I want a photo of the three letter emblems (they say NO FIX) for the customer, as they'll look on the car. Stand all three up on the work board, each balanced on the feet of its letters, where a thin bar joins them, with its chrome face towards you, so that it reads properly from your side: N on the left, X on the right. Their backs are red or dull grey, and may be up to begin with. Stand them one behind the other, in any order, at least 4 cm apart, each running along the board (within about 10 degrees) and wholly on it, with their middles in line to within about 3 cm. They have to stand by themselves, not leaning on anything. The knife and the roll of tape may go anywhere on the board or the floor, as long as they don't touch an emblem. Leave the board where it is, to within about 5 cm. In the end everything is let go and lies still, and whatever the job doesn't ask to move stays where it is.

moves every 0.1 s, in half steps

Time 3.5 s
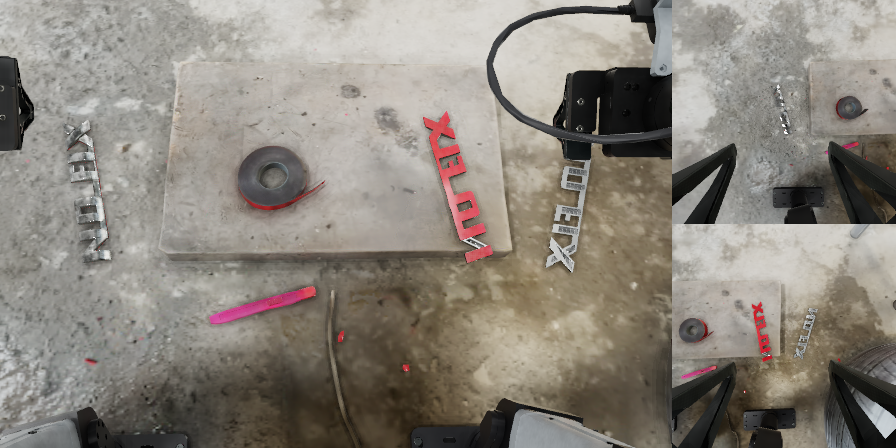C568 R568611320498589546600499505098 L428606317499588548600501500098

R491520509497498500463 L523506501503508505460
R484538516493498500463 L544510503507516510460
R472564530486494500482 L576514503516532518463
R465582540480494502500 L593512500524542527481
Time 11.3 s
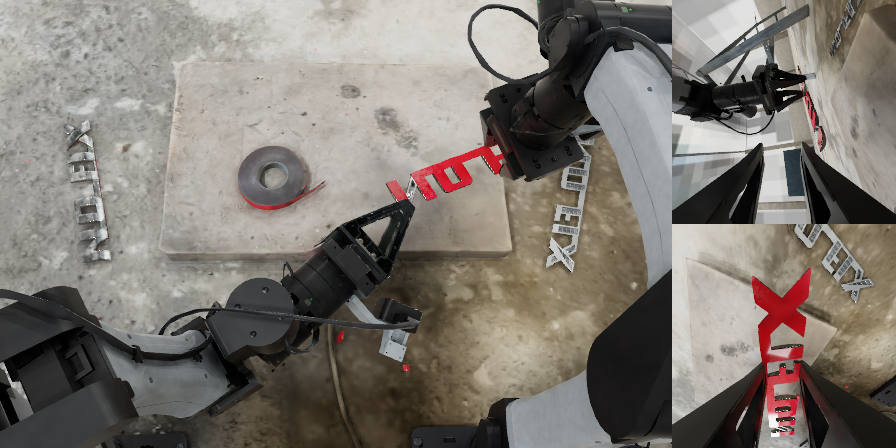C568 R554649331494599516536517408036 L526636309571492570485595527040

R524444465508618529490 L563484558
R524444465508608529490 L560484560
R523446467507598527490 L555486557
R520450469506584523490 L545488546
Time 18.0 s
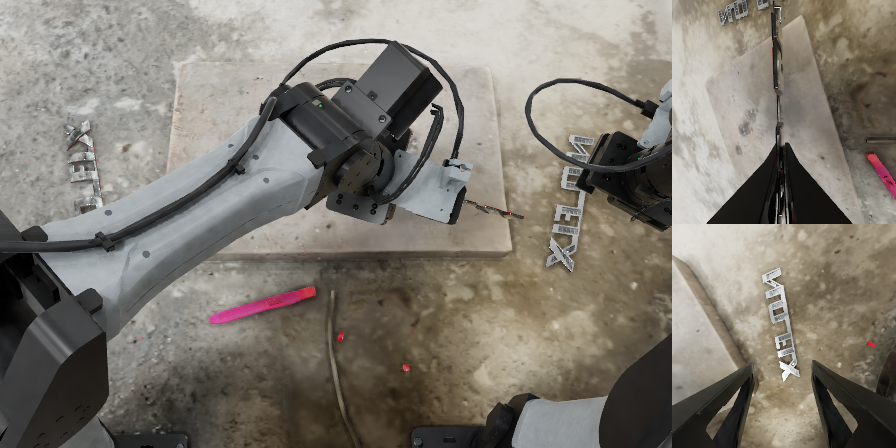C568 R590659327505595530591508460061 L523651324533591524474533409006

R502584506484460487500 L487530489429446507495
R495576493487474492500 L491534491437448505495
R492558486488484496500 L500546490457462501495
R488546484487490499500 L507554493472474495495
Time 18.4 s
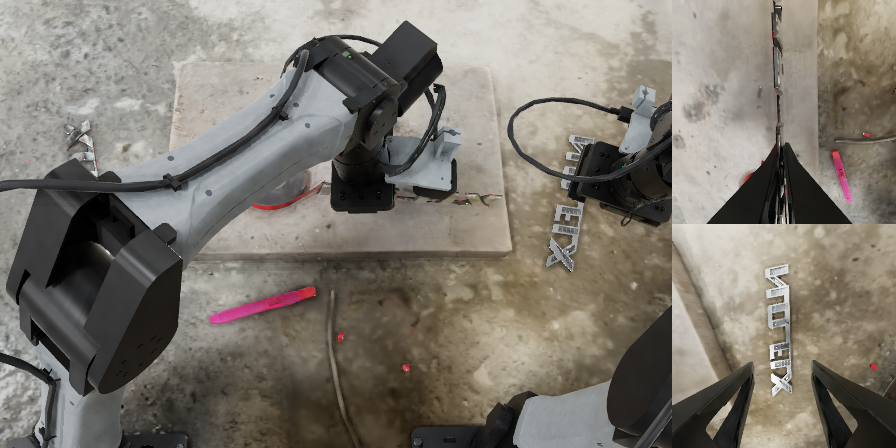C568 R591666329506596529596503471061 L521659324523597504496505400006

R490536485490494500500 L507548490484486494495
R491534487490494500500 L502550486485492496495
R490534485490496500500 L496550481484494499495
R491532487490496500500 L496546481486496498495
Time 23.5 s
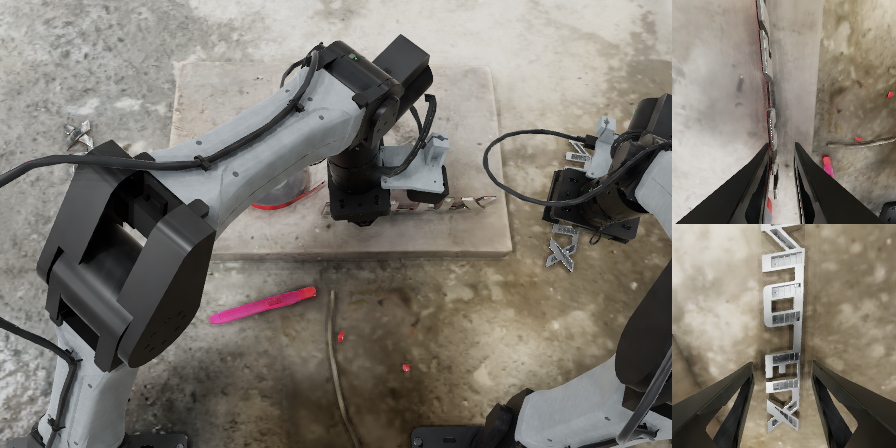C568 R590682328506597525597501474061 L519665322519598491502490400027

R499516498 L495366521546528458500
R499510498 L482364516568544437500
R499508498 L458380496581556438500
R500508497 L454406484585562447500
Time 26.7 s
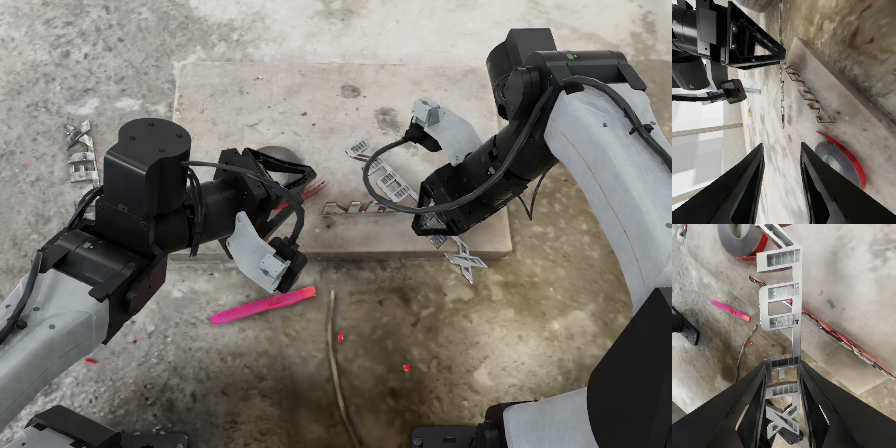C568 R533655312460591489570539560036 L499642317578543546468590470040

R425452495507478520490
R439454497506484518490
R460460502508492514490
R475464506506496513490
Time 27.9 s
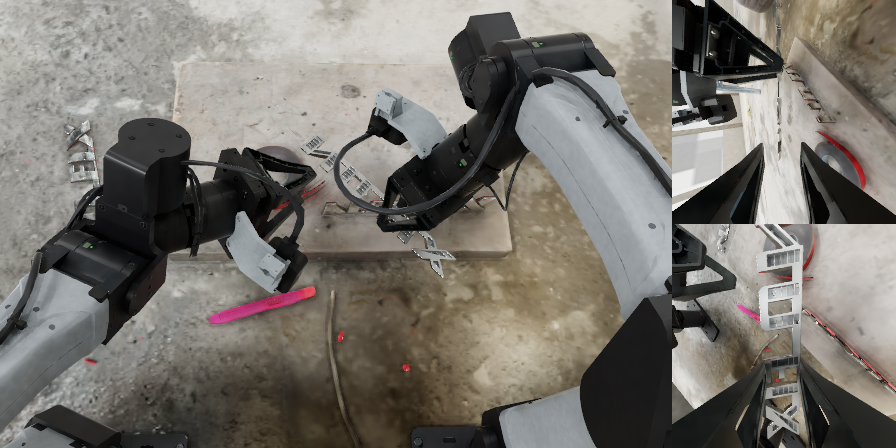C568 R523650311453587486561543566036 L499642317578543546468590469040

R500492500
R500496500
hold
hold
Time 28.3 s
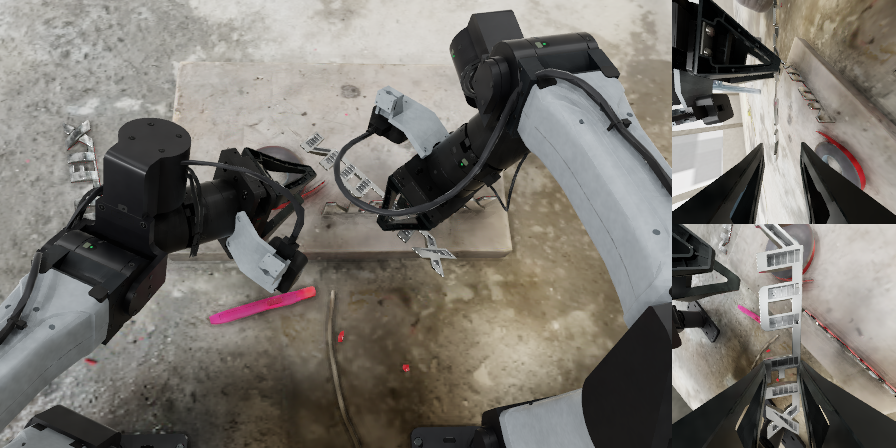C568 R523649311453587487561543567036 L499642317578543546468590469040

hold
L521504509500500503500
L543508519
L557520528
L556538531493498505500
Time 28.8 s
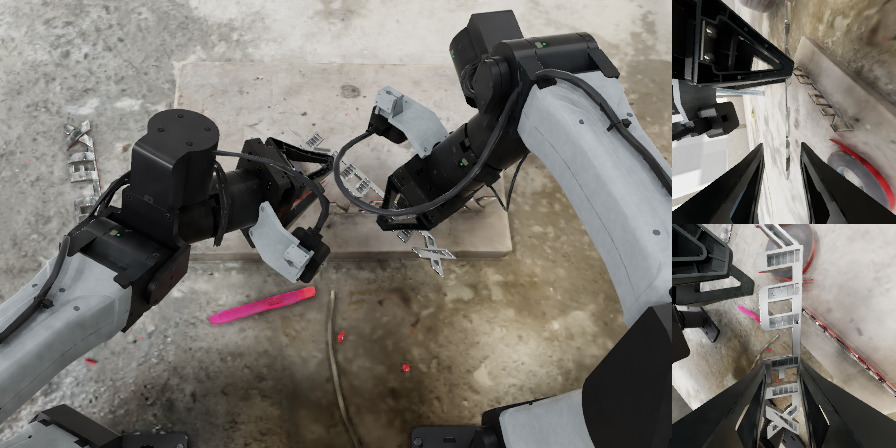C568 R523649311453587487561543567036 L506642321578542546468591473040

L543540526492498503500
L533536523492498503500
L518526512494498502500
L511520505495498503500
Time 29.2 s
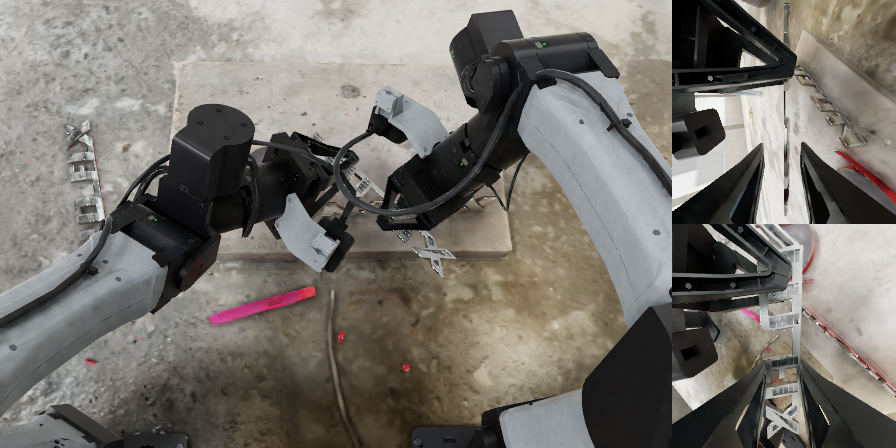C568 R523649311453587487561543567036 L511645324578543546468590471040

L504516499
L504514499
L504514499
L504514499
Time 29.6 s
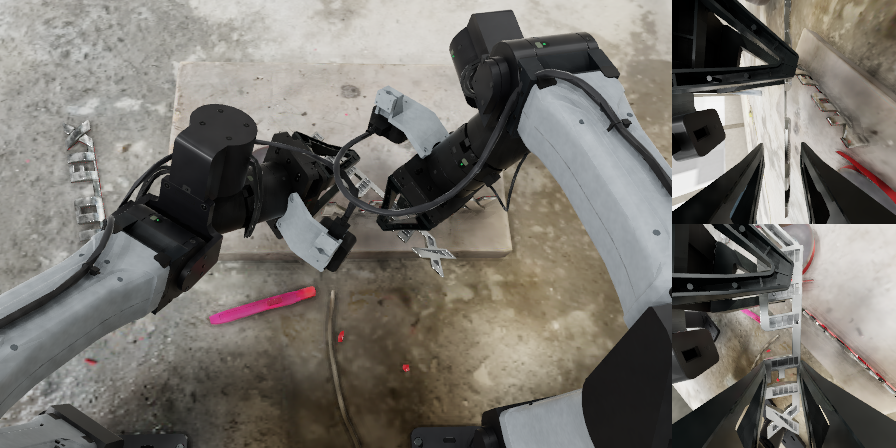C568 R523649311453587487561543567036 L511645324577543547468590471040

L503514498494500502460
L502512499496500501460
L500506497498500501486
hold
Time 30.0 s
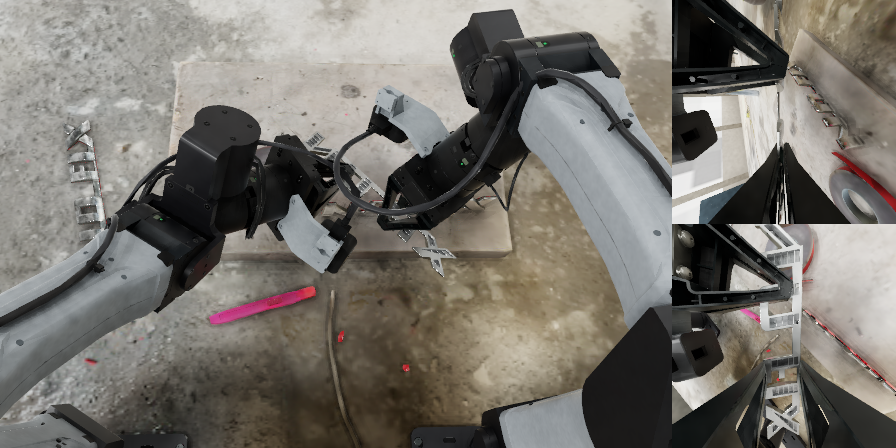C568 R523649311453587487561543566036 L511647324577545546466589470005

hold
hold
R500500500500498500526
R500500500500498500526
R500500500500500500517
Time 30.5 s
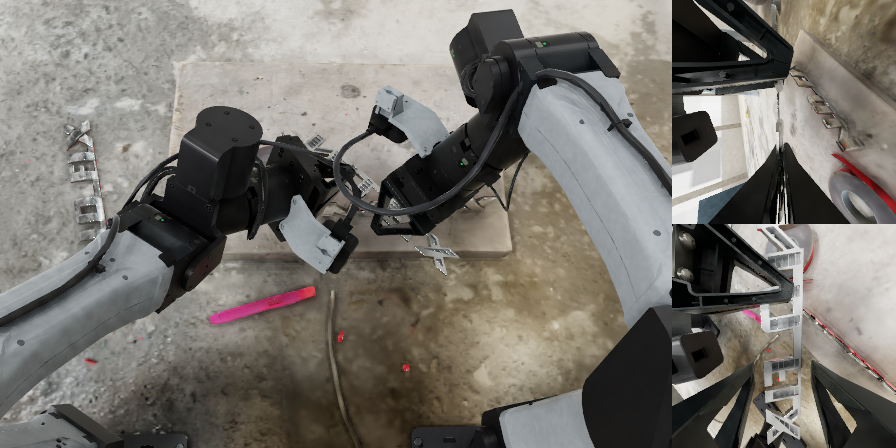C568 R523649311453587487561543566060 L512647324577544546467589469005

hold
hold
hold
R511480502
R522460507
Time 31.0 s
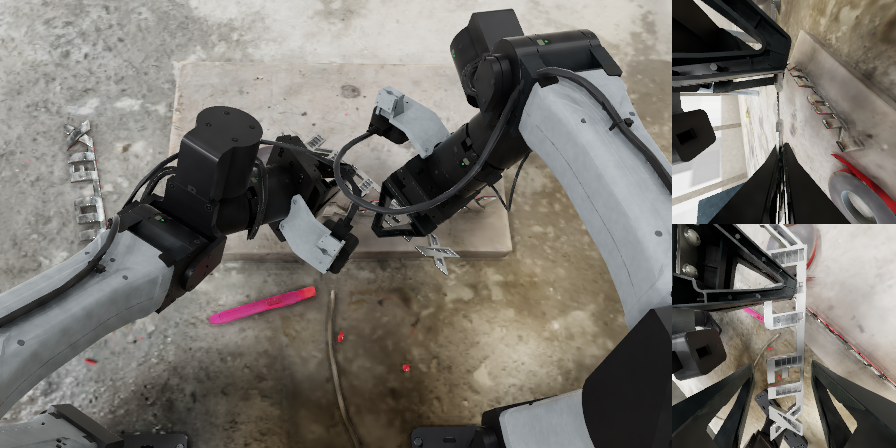C568 R524647310454587486561544566060 L512646324577544546467589469005

R536440516506506498500
R551432523511514495500
R562440522512524486500 L503504510490496503496
R568444520518530480500 L508508521478492503496
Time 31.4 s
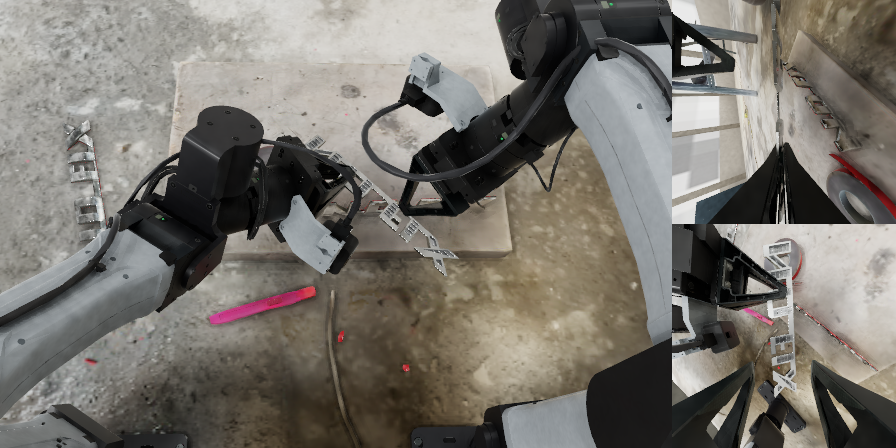C568 R530636313455589493567538564060 L512648324576547545466588466005

R568458516515532480500 L516504536460484506496
R568468513512532482500 L520496545449476507496
R559482510507526485500 L522492551437464511496
R550486508504520488500 L524494554427456515496
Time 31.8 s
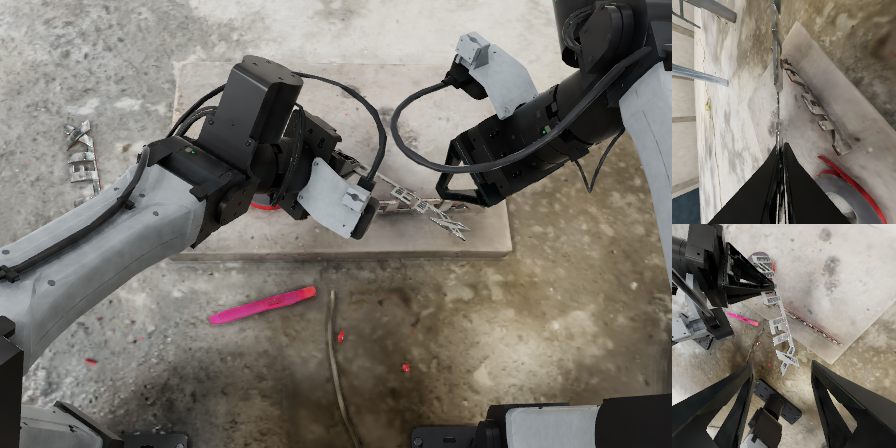C568 R539630314462592505577528558060 L514650329565568533463567435005

R533492506500514493500 L526496557425446522496
R522496504499510496500 L526498560425440526496
R514500502499508496500 L527506559432438529496
R512502504498508497500 L525514559437436532495
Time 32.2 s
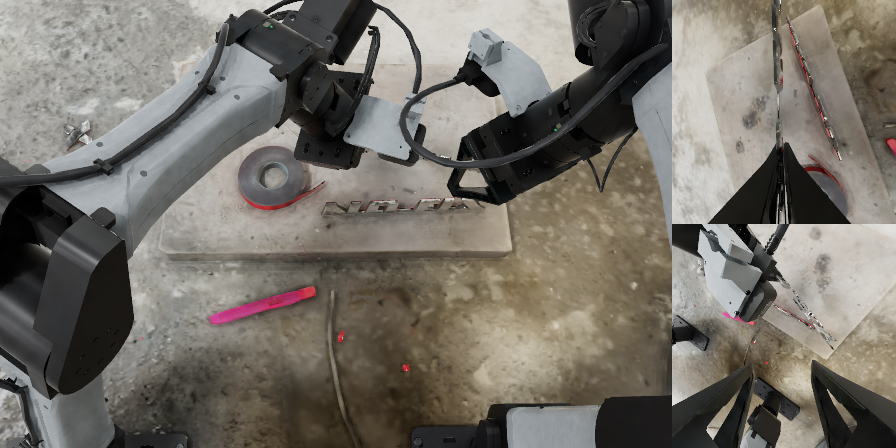C568 R541630315464593507579526556060 L517651337542590512476523406005

R511500502499508498500 L520526549450444530496
R510500503499506498500 L519532543462450529496
R508500501 L513546528477464519496
R506500501 L511556522488474511496
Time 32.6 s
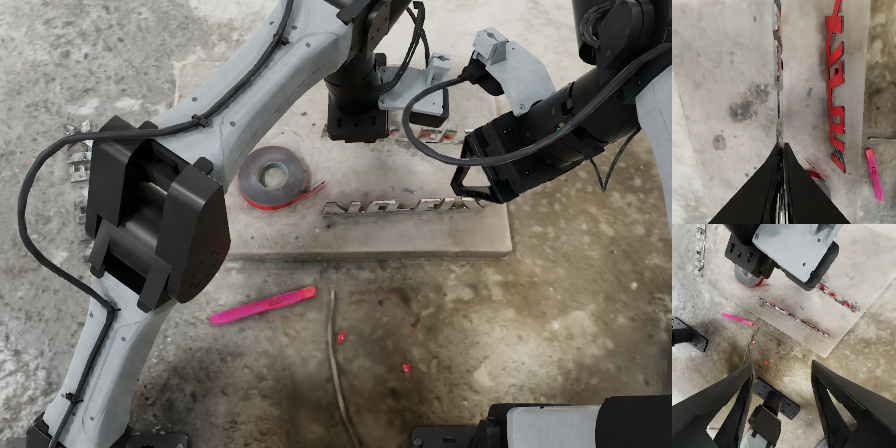C568 R542630315465593507580526554060 L520658344526596499496500400005

L503556508493484507496
L501552502496492505496
L498548494495496503496
L494548485492498506496
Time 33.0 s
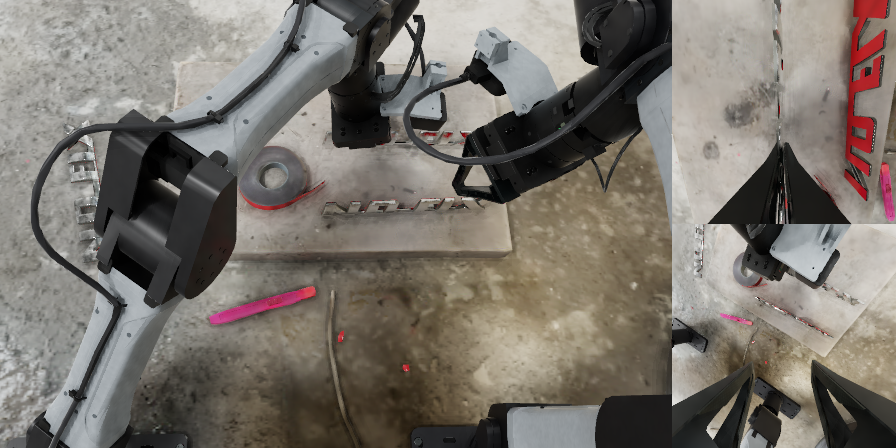C568 R543630315465594507580526554060 L521665346526597500500500400005

L495536486493498505496
L496530488495498503496
L496528488495498503496
L496526488
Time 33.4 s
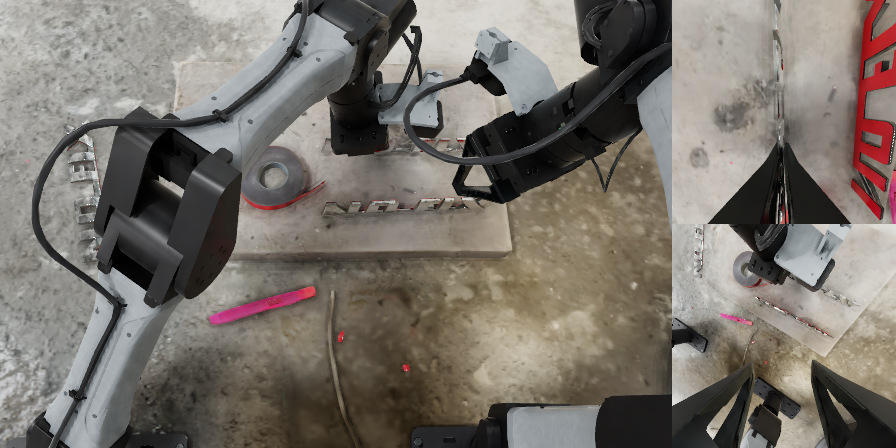C568 R543630315465594507580526554060 L521668346526597500501500400005

L496518488
L496516488
L496516488
L496516488
L496516488
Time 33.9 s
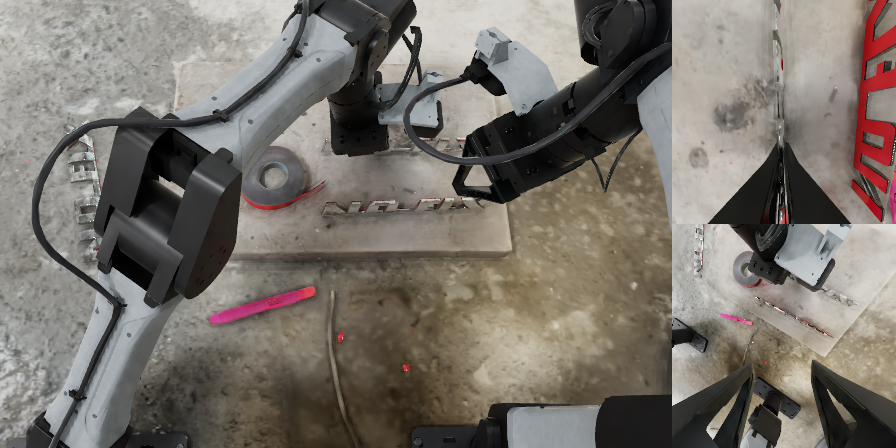C568 R543630315465594507580526554060 L521669346525597500501500400005

L496516488
L496516488
L496516488
L496516488495500503496
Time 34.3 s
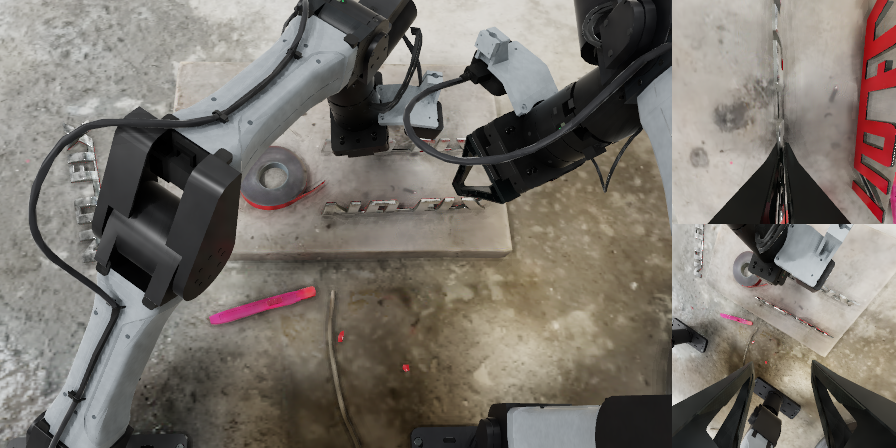C568 R543630315465594507580526554060 L521669346525597501501501400005

L496516488494500502496
L496516488494500502496
L496516488492500503496
L496516488492500503496
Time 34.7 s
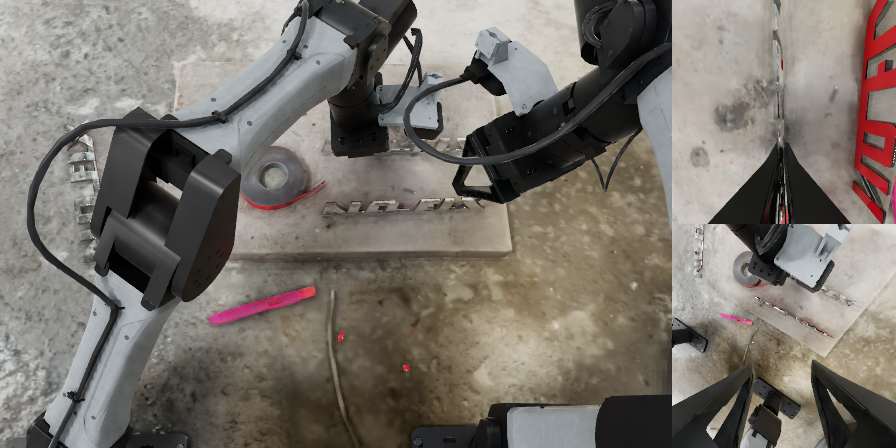C568 R543630315465594507580526554060 L521669346525597501501501400005

L497516490492500503496
L499514491494500502496
L499514491
L499514491
L499514491
L499514491
L500514493
L500514493
L500512493
L500512493
L500512493
L500512493
L498508497
L497504500
L497504500
hold
L500504500496498501523
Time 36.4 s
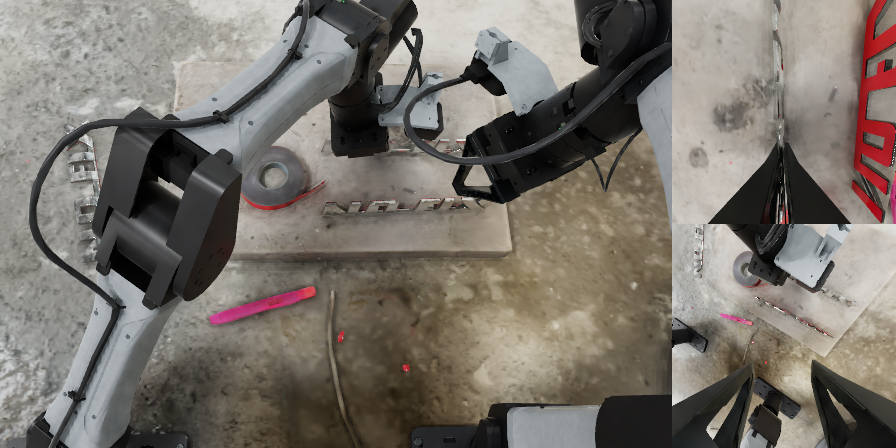C568 R543630315465594507580526554060 L520669345524597500501499400009

L500504500496498501523
L502498506502500499515
L506484518509500496500
L504486517508500497500
L504486517508500497500
L504476517508500497500
L506468518508500497500
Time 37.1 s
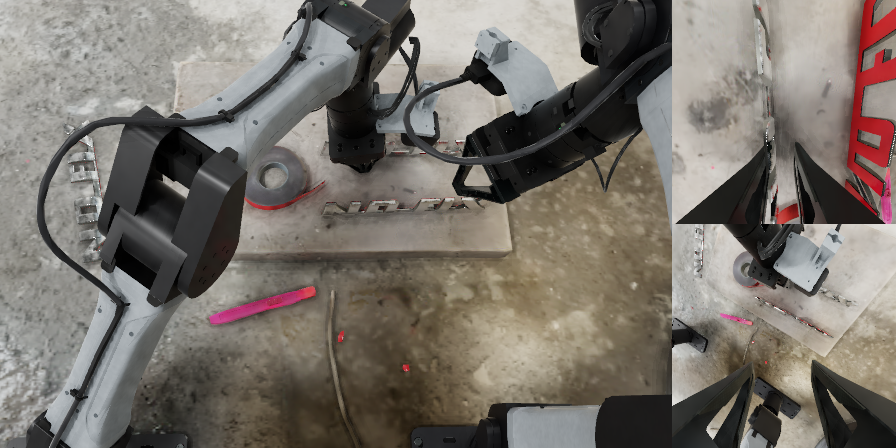C568 R543630315465594507580526554060 L520671343522597495501494400027

L507446520509500496500
L507426520511500495500
R481506508498498501479 L508392521514498492500
R463512514500494503479 L511362529517496490500
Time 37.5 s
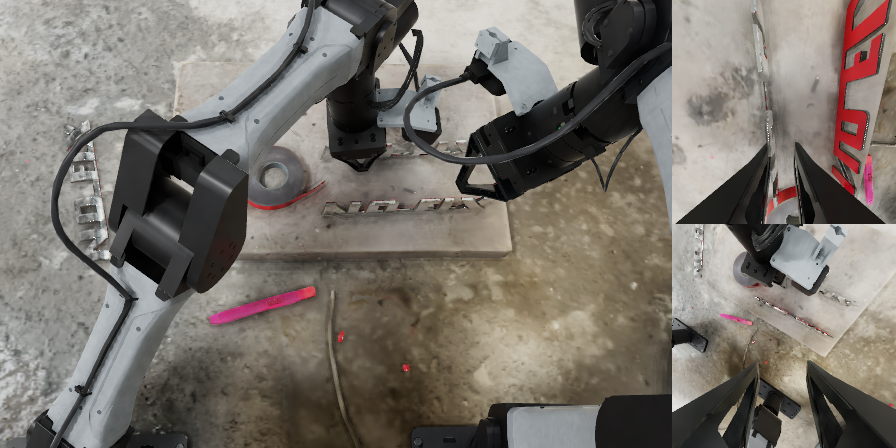C568 R542630315465594507580526554046 L519665342519598490502489401027

R436520524496486505489 L466372529519480492500
R412526531493480507500 L421400527518462494500
R401530534491476509500 L373432514508442501500
R400528535492474513500 L350432521512426504500
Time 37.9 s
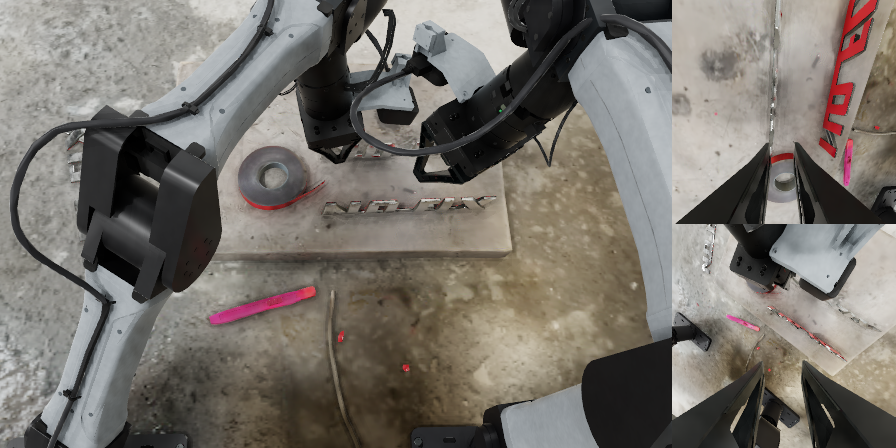C568 R530634320463593499573529562040 L507661341519598489521486403027

R410522529494478512500 L345438520515414507535
R418518526495482511500 L346450514513408511535
R431514520497486510500 L346458511511402512516
R442510515499490508500 L346462514509398513500
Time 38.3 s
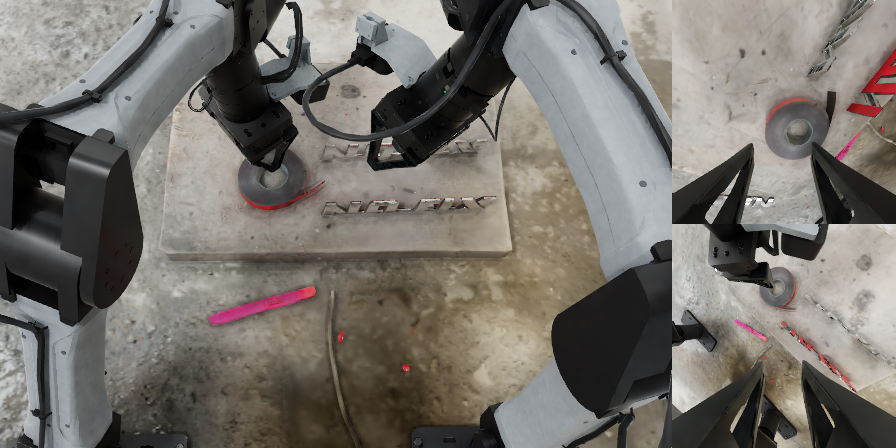C568 R519637324461592493565533568040 L482663341515599492563484424061

R460506509497496507500 L346464514510396515500
R473504504 L347464516512394516500
R480502502 L343464514513396518500
R481504501 L341466515511398519500
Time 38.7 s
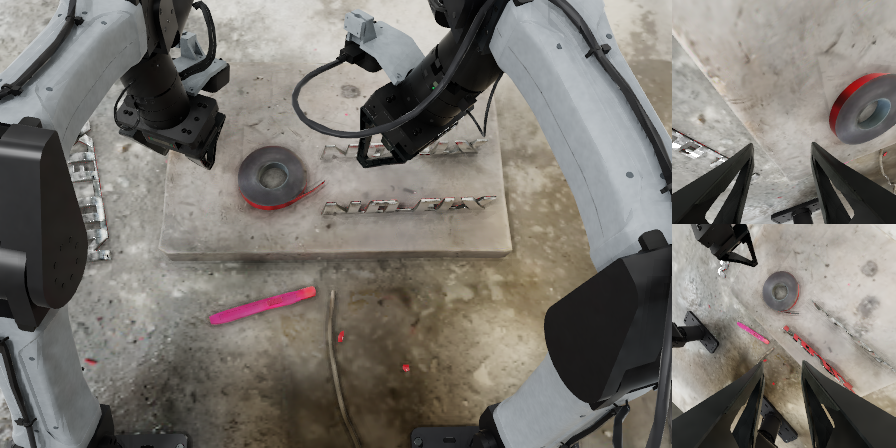C568 R517637325460591493564534569040 L458666340511599492594487469061

R482504503 L344466513513408518500
R482504503 L350468513514418520500
R486504500 L366468512516432518500
R492502499 L377470514516444518500
